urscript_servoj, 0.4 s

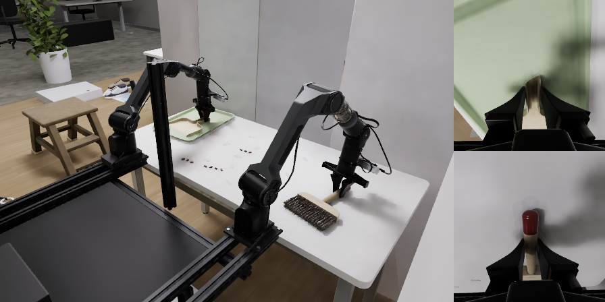R joints -13 126 -80 -2 57 -3, 357 -390 14, -16 3 -99, -16 -99 0, 20. L joints 9 141 -112 -1 63 20, 484 380 24, 2 0 -100, -19 -98 0, 27. Camera -579 -717 688, 65 58 -49, 67 -75 0
servoj([-0.2252, 2.1966, -1.3943, -0.0262, 0.9883, -0.0465]) # right
rq_move(203) # right
servoj([0.1556, 2.4692, -1.9581, -0.0152, 1.1067, 0.3489]) # left
rq_move(187) # left

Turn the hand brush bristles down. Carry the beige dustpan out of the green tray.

servoj([-0.2381, 2.1160, -1.3534, -0.0040, 1.0271, 0.0457]) # right
rq_move(255) # right
servoj([0.1800, 2.3524, -1.8568, -0.0210, 1.1167, 0.2338]) # left
rq_move(255) # left
